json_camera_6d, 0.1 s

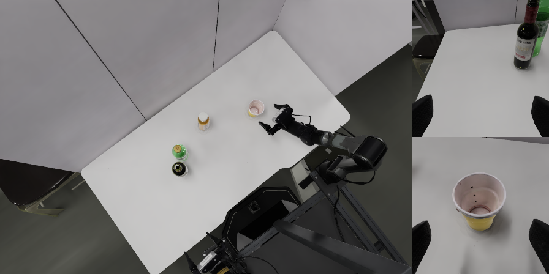R 282 -98 1321, -62 -42 67, 66 -74 14, 99. L -28 400 1090, -62 -50 61, 75 -61 27, 99. Camera 1397, 0 -18 -98
{"right": {"position": [0.282, -0.098, 1.321], "rotation": [-0.434, -0.525, -0.732, 0.657, -0.740, 0.141], "gripper": 0.099}, "left": {"position": [-0.028, 0.400, 1.090], "rotation": [-0.238, -0.622, -0.746, 0.750, -0.606, 0.266], "gripper": 0.099}}

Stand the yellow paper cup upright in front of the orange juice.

{"right": {"position": [0.276, -0.102, 1.333], "rotation": [-0.440, -0.526, -0.727, 0.659, -0.740, 0.136], "gripper": 0.095}, "left": {"position": [-0.028, 0.400, 1.090], "rotation": [-0.238, -0.622, -0.746, 0.750, -0.606, 0.266], "gripper": 0.099}}
